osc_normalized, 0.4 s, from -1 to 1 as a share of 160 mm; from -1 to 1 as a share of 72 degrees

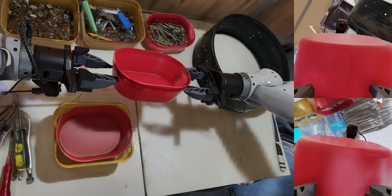R 361 -154 223, 6 99 -9, -93 9 36, 44. L 372 40 227, -5 -100 -5, 86 -2 -52, 48. Camera 152 203 720, 28 -42 -86, -12 -91 41

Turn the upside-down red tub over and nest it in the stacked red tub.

[-0.345, 0.358, -0.144, -0.213, -0.364, 0.054, -0.11, -0.393, 0.338, -0.130, 0.197, -0.383, -0.025, -0.18]
